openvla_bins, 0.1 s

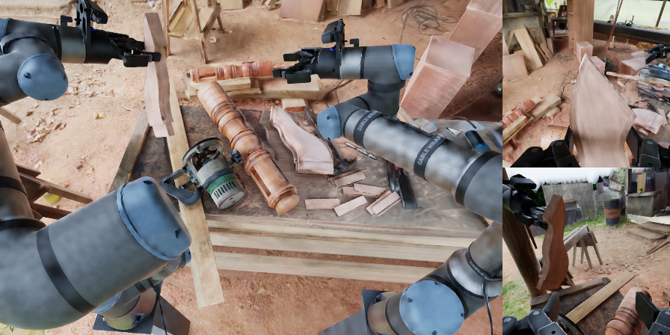R 73 -276 807, -90 -12 42, 38 -68 63, 88. L -257 -301 777, 72 -18 67, 61 63 -48, 63. Camera 940, 1 -56 -83

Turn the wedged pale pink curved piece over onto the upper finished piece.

119 125 128 133 118 127 255 139 125 128 130 140 140 70
